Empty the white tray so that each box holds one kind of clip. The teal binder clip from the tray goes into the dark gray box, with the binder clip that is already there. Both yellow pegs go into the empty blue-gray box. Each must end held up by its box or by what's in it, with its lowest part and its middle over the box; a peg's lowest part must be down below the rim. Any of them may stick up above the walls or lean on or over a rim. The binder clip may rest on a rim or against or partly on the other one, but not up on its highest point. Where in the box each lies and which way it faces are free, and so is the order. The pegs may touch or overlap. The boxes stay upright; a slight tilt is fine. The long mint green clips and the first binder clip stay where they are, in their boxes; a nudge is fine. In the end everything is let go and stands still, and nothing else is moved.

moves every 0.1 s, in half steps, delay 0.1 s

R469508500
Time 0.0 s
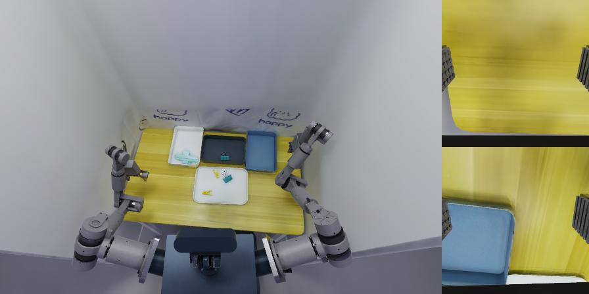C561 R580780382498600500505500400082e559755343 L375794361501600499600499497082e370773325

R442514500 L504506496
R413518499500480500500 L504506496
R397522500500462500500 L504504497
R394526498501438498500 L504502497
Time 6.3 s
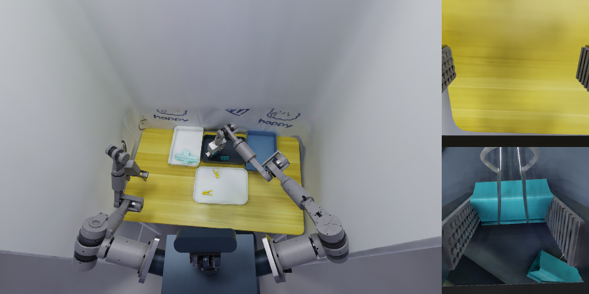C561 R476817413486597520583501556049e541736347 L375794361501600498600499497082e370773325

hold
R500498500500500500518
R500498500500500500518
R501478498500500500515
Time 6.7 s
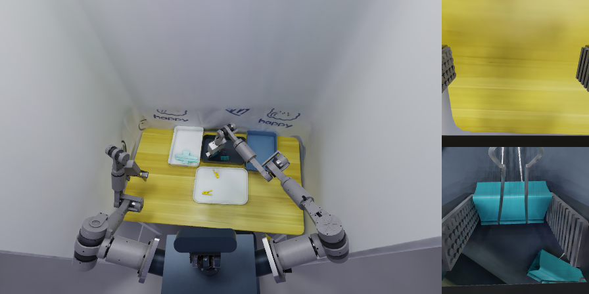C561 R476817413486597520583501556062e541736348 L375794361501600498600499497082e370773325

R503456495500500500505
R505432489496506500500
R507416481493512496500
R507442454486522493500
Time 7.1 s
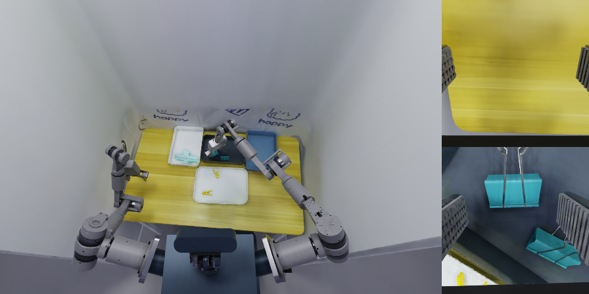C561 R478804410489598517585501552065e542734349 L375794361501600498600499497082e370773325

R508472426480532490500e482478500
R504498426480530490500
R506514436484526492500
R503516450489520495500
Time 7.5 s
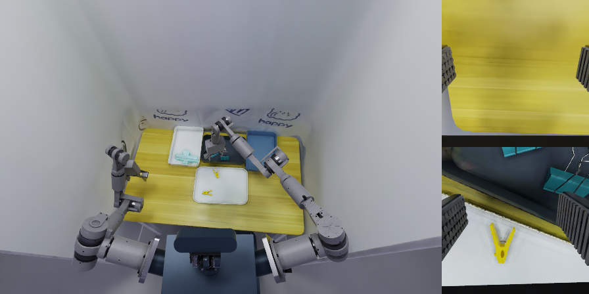C561 R479802394497600504595501530065e539731348 L375794361501600498600499497082e370773325

R502516461491512495500
R500508478495506497500
R498502495
hold
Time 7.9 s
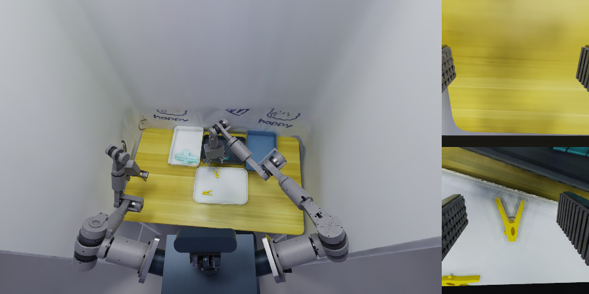C561 R479804389500600500597500525065e537732347 L375794361501600498600499497082e370773325

hold
hold
hold
R505510478500498500489
R509522455500498500489
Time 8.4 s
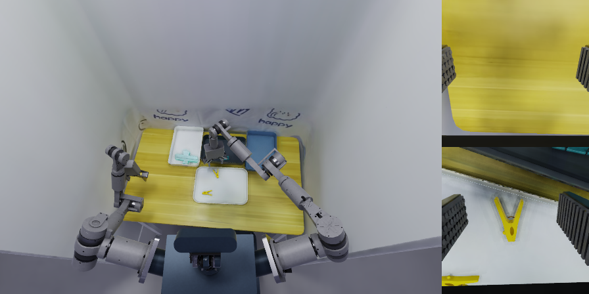C561 R479804388500600501597500525063e538735346 L375794361501600498600499497082e370773325

R509534451502498501477
R509542451500498500487
R508544466500498500493e526532493
R505544480e523518498
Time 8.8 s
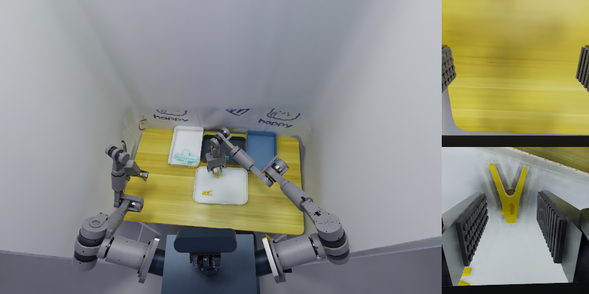C561 R481813378499600500596501527037e543744344 L375794361501600498600499497082e370773325

R506534492
R504526497
R501514498
R500506500
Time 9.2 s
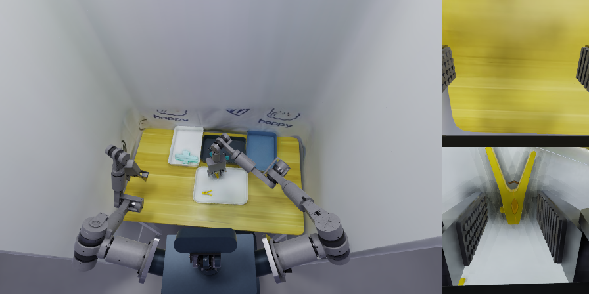C561 R481818377499600501596501526037e545746343 L375794361501600498600499497082e370773325

R500502500498500499475e506488510
R500500500498500499475e509484513
R502500501500500500483
hold
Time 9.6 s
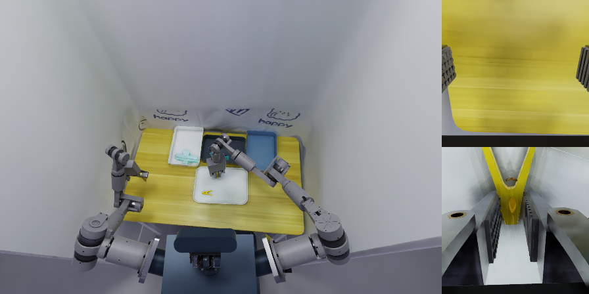C561 R481819377500600500596500527016e546745344 L375794361501600498600499497082e370773325

hold
hold
hold
hold
hold
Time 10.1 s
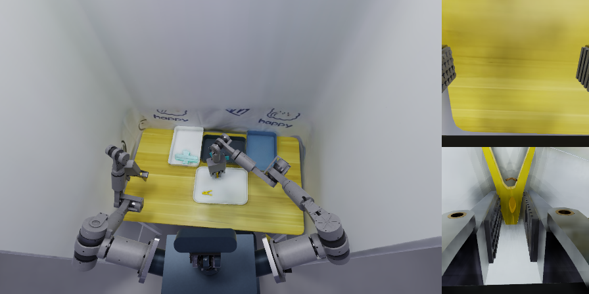C561 R481819376499600500596501527016e546745345 L375794361501600498600499497082e370773325

hold
R500470500500500500495
R500442500500500500507
R514420512502528501500
R531408518502556501500
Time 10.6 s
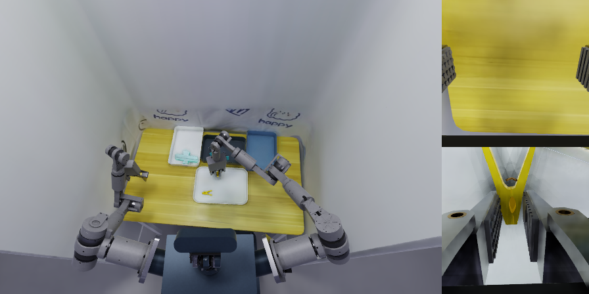C561 R483808376500600499599500517016e548743346 L375794361501600498600499497082e370773325

R563440534502568501500
R595476548500578500500
R608494552500582500500
R609502550500580500500
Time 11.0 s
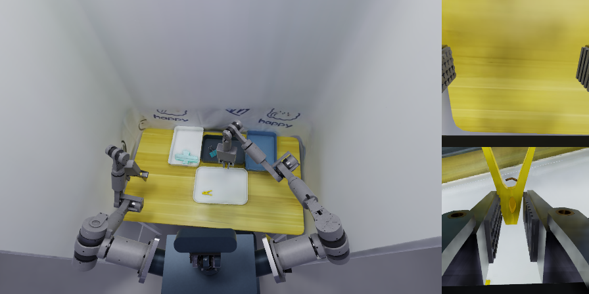C561 R500799386499600500591501459016e557743349 L375794361501600498600499497082e370773325

R606502551500580500500
R606502551500582500500
R606506551500582500500
R605510549500580500500
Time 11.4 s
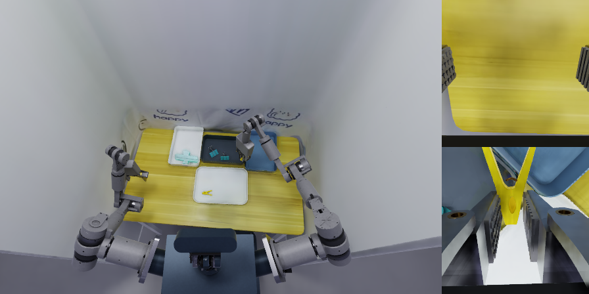C561 R523800398499600501549501413016e568748349 L375794361501600498600499497082e370773325

R579538535500570500500
R552566522500558500500e504538475
R525568508497530501500e493536474
R504562497
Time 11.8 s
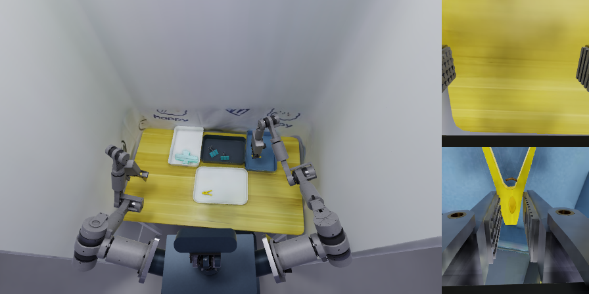C561 R537811404500600501509501400016e572754346 L375794361501600498600499497082e370773325

R499546497
R501532498
R501516498
R501504498
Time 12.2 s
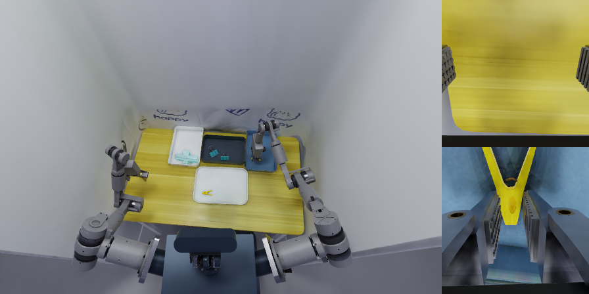C561 R536817404499600500509500400016e572756344 L375794361501600498600499497082e370773325

hold
hold
R500500500500500500520
R500498500500500500520
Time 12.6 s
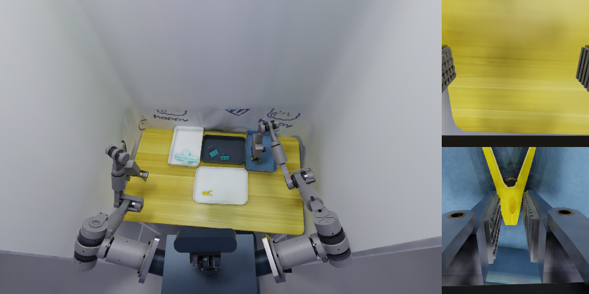C561 R536817404499600500509500400020e572756344 L375794361501600498600499497082e370773325

R500474500500500500516
R500452500
R488428492
R476408481
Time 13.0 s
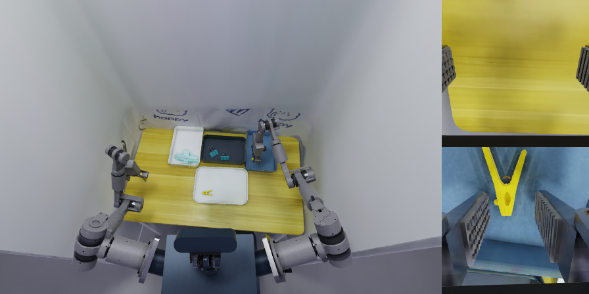C561 R536809402500600499509499400034e570755345 L375794361501600498600499497082e370773325

R448438456503502499510
R422474436503502499510
R411492424499500502514
R410500421499502502509e434526462
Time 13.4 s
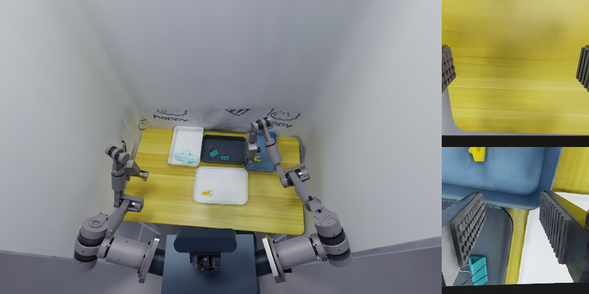C561 R521799390499600500507500400044e562755343 L375794361501600498600499497082e370773325

R408500420500502500512e433522460
R411500419500502500509
R411500419499502502513
R410500421499502502509
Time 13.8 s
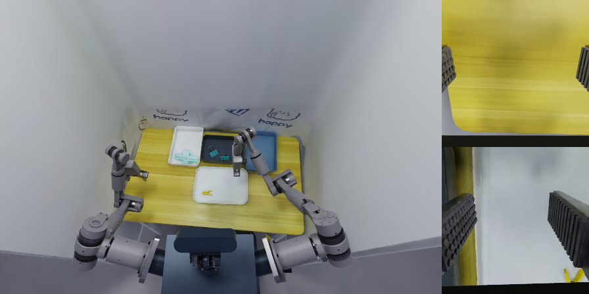C561 R502799373500600500504500400056e549758336 L375794361501600498600499497082e370773325

R415504424500500500509e457500474
R415510424500500500506e464498478
R433516437
R442516446
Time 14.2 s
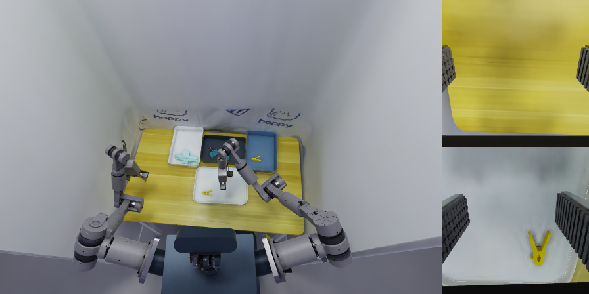C561 R485801357500600500504500400064e540759330 L375794361501600498600499497082e370773325

R455514457
R465510467
R483504485
hold
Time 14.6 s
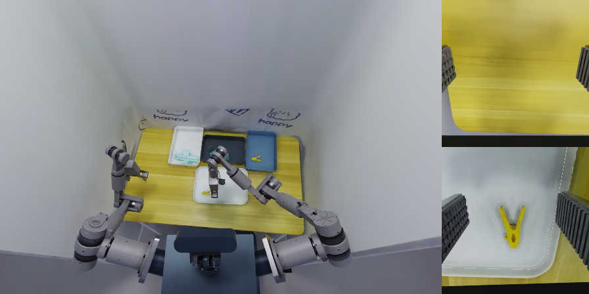C561 R478804350500600500504500400064e537758328 L375794361501600498600499497082e370773325

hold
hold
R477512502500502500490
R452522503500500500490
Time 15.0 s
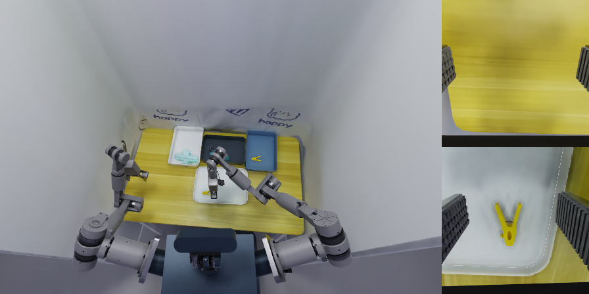C561 R476805351500600500502500400062e536756329 L375794361501600498600499497082e370773325

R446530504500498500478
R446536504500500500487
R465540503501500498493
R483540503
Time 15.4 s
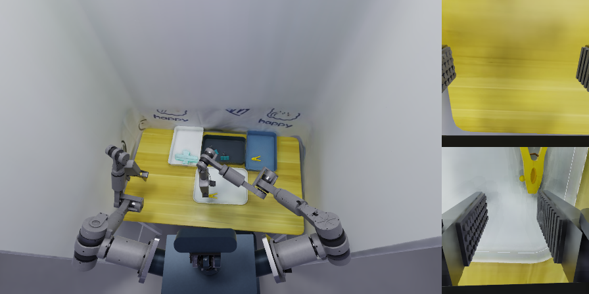C561 R465813351499600500503500400037e534751332 L375794361501600498600499497082e370773325

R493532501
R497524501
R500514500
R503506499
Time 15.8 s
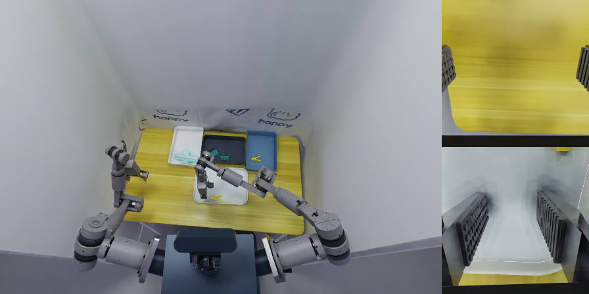C561 R464818351500600500503500400037e533750333 L375794361501600498600499497082e370773325

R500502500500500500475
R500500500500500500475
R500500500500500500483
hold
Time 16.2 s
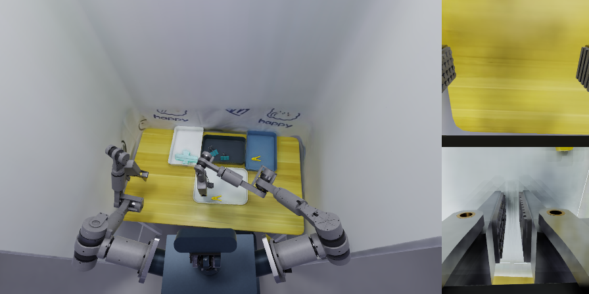C561 R463818351500600500504500400007e533750333 L375794361501600498600499497082e370773325

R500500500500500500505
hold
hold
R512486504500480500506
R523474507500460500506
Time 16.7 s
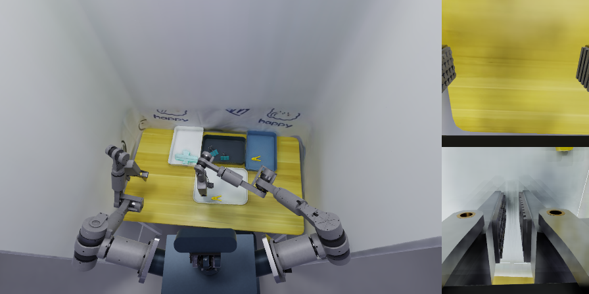C561 R465818351500600500510500400011e534749334 L375794361501600498600499497082e370773325

R522474509500438500522
R519478507500420500520
R518480509500418500531e528466539
R518480509502418501521e528464539
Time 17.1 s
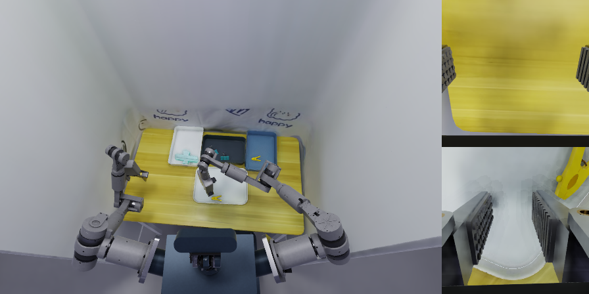C561 R469813352499600499562500422037e539745340 L375794361501600498600499497082e370773325

R521478513503418499530
R520480510501420498521
R518478509500418500526
R518478509500418500517
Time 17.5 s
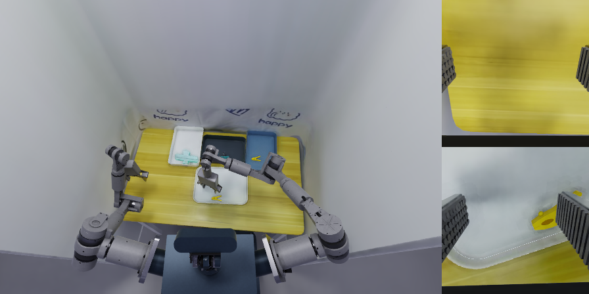C561 R473808353500600499597500477070e544739347 L375794361501600498600499497082e370773325

R518480509502424501510
R518480509502430501500
R513488506500464500500
R503496504
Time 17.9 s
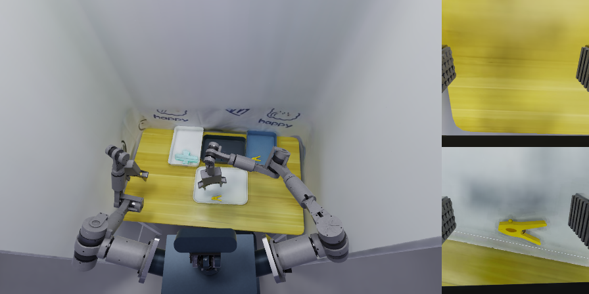C561 R476804354499600500597501524078e548734351 L375794361501600498600499497082e370773325

hold
hold
R507506481
R514512464500498500500
R516522454500496500496
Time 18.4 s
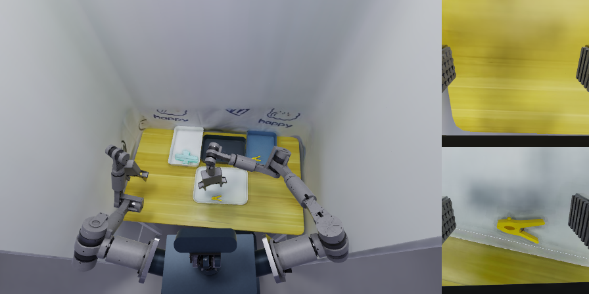C561 R477805351499600500597501524078e549736350 L375794361501600498600499497082e370773325

R519528449500496500500
R514538464500496500495
R507546481
R505540491
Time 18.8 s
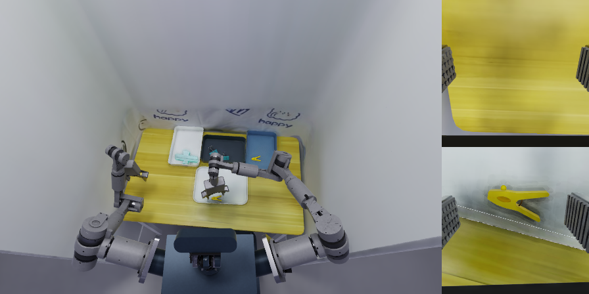C561 R480813343499600500596501526074e552741349 L375794361501600498600499497082e370773325

R502534496
R501526498
R501520498
R500512500
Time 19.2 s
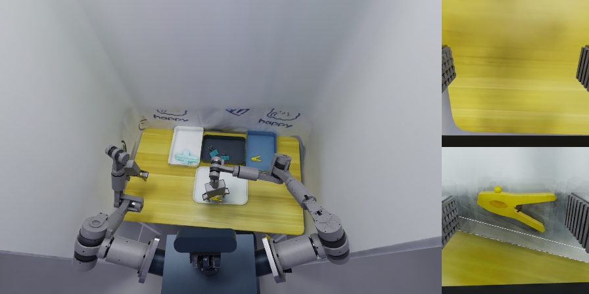C561 R480819343499600500597501526074e553744347 L375794361501600498600499497082e370773325

R500506500
R500502500500500500495e499490506
R500500500500500500495e499488506
R502500501501500498494
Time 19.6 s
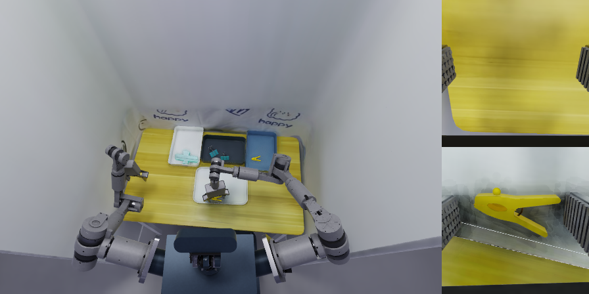C561 R480820342499600500596501527069e553744347 L375794361501600498600499497082e370773325

R500500500500500500494
R500500500500500500495
R500500500500500500494
R500500500500500500494
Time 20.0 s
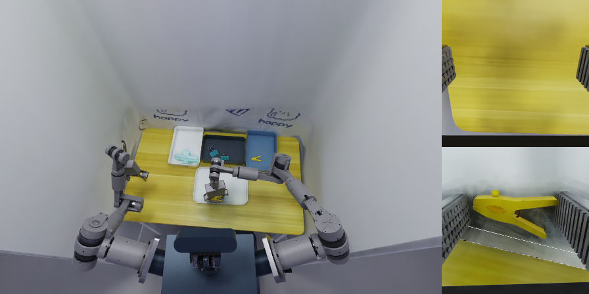C561 R480820342499600500597501526062e553743348 L375794361501600498600499497082e370773325

R500500500500500500495
R500500500500500500494
R502500501500500500494
R500500500500500500495
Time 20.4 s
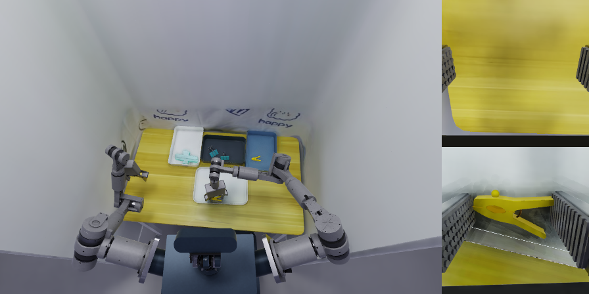C561 R480820343499600500597501526053e553743348 L375794361501600498600499497082e370773325

R500500500500500500494
R500500500500500500494
R500500500500500500495
R500500500500500500494
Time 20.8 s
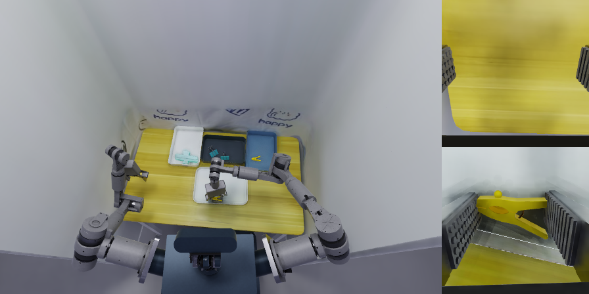C561 R481820343499600500597501526047e553743348 L375794361501600498600499497082e370773325

R500500500500500500495
R500500500500500500495
R500500500500500500507
hold
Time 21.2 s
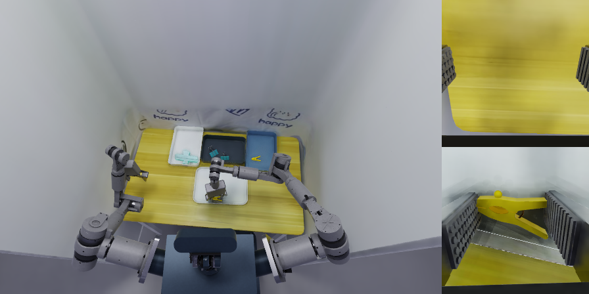C561 R481820343499600500597501526047e553743348 L375794361501600498600499497082e370773325

hold
hold
R500470500
R500442500
R508418515501496498500
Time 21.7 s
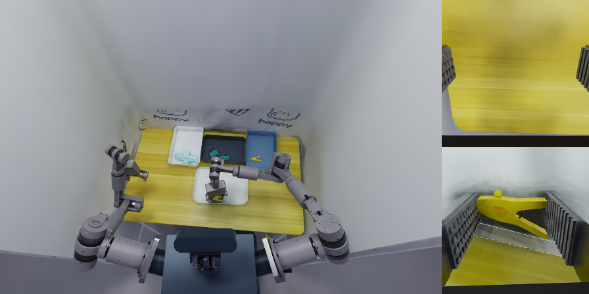C561 R481814342500600500596500526047e554740350 L375794361501600498600499497082e370773325

R518400527501494498500
R542432559502492496500
R567472585500490496500
R578490595500492496500e563488521
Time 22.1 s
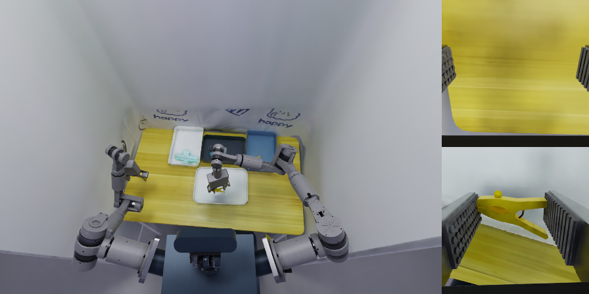C561 R489800354502600500594498533047e558731355 L375794361501600498600499497082e370773325

R579498596503492495500e560494515
R578500593501492494500
R578500593500490496500
R582500595500492496500
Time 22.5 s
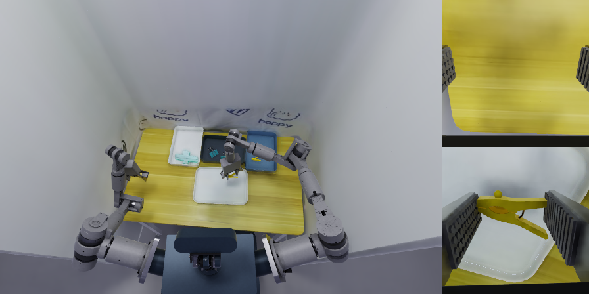C561 R506800374506600501591494541047e571728358 L375794361501600498600499497082e370773325

R580500594501492494500
R578498593501490494500e533488505
R580498594500492496500e528490503
R575498591500492496500
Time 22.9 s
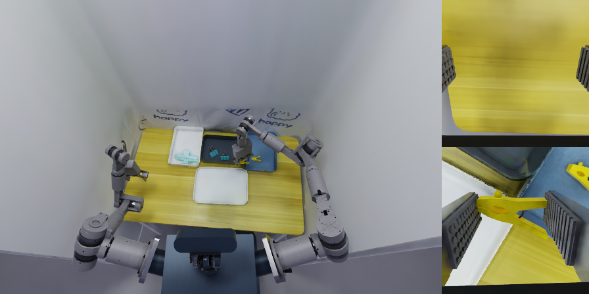C561 R522799395509600502587491548047e578723360 L375794361501600498600499497082e370773325

R578500591501492494500
R578502591500492496500
R578504591500490496500
R560534568500492496500
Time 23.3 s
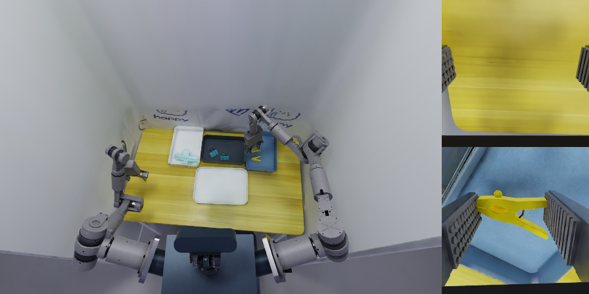C561 R540801415513599503582487556047e580720361 L375794361501600498600499497082e370773325

R538562544500496496500e476524495
R520568519e478534491
R501566498
R499550497
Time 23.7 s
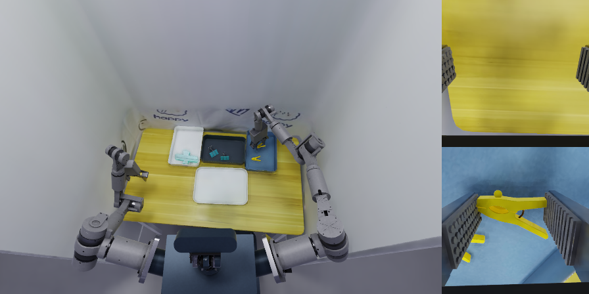C561 R545814422515599505581485557047e576723361 L375794361501600498600499497082e370773325

R499532497
R499516497
R499504497
hold
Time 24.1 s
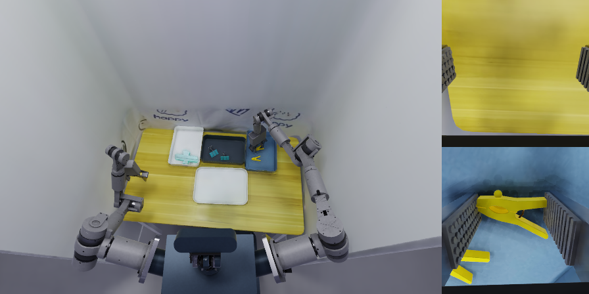C561 R545818421515599504581485557047e575725360 L375794361501600498600499497082e370773325

hold
R500500500500500500525
R500498500500500500525
R498472499500500500519
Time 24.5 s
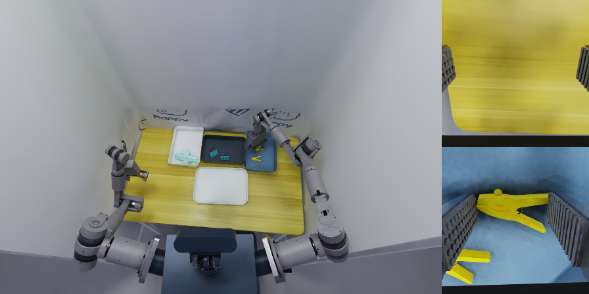C561 R545818421515599504581485557066e575724360 L375794361501600498600499497082e370773325

R496448500500500500505
R495424502
R493404501
R494412504502498501508
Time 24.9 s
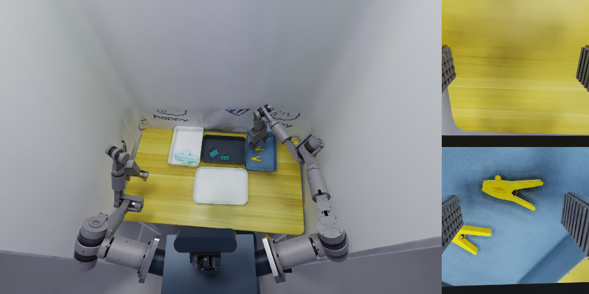C561 R545803420516599503581485557070e577719362 L375794361501600498600499497082e370773325

R494426504502498501508
R495444502502500501509e501484503
R497460501500500500506e497492501
R497480501
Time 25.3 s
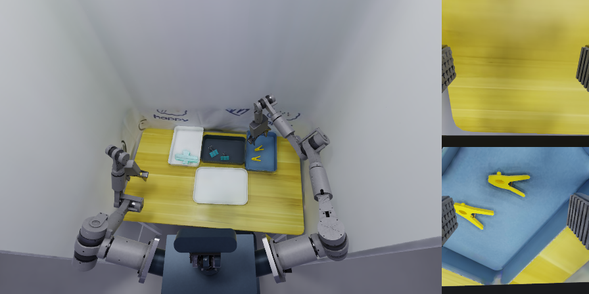C561 R543790421514599504581486558078e578714363 L375794361501600498600499497082e370773325

R497494501
hold
hold
hold
